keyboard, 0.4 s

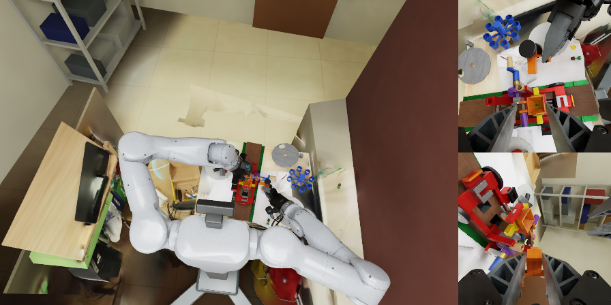R 186 1169 443, -53 41 74, -31 -91 28, 15. L 103 1116 488, 49 87 3, -29 20 -94, 33. Camera 1355, 2 88 48, 100 -2 0

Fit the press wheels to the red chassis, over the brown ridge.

R> a14 r9 w2 i5 q2 l3 x15 L> x1
